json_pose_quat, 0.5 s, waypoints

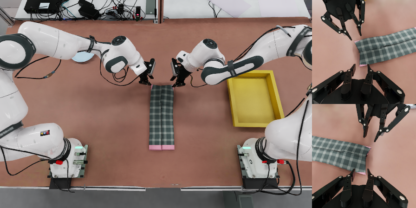R 408 -75 76, -11 42 -90, 98 20 -2, 44. L 416 68 88, -10 -39 -92, -96 28 -1, 44. Camera -101 26 1038, 36 1 -93, 0 -100 -1
{"right": {"position": [0.408, -0.075, 0.076], "rotation": [0.181, -0.616, -0.755, -0.134], "gripper": 0.044}, "left": {"position": [0.416, 0.068, 0.088], "rotation": [0.161, 0.587, -0.783, 0.128], "gripper": 0.044}}

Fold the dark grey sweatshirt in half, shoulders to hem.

{"right": {"position": [0.409, -0.079, 0.078], "rotation": [0.169, -0.618, -0.755, -0.138]}, "left": {"position": [0.416, 0.059, 0.079], "rotation": [0.174, 0.583, -0.783, 0.129], "gripper": 0.043}}
